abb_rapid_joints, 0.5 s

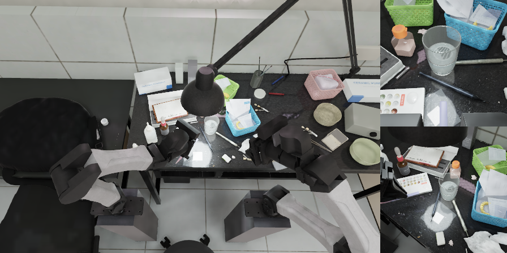R joints 34 34 56 -57 -1 -1, 148 -198 227, 67 47 -58, 57 -82 0, 50. L joints -56 80 36 9 -13 -9, 232 17 71, 64 -53 -56, -64 -77 0, 7. Camera -185 24 929, 51 0 -86, 1 -100 1
T_ROB_R: MoveAbsJ [34.3,34.3,55.7,-57.2,-0.6,-0.5], vmax, fine, tool0;
T_ROB_R: g_MoveTo 49.9;
T_ROB_L: MoveAbsJ [-55.6,79.6,36.2,8.6,-13.2,-9.2], vmax, fine, tool0;
T_ROB_L: g_MoveTo 7.0;

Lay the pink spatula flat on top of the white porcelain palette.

T_ROB_R: g_MoveTo 49.8;
T_ROB_L: MoveAbsJ [-42.2,84.0,35.9,10.1,-1.9,-0.5], vmax, fine, tool0;
T_ROB_L: g_MoveTo 0.0;
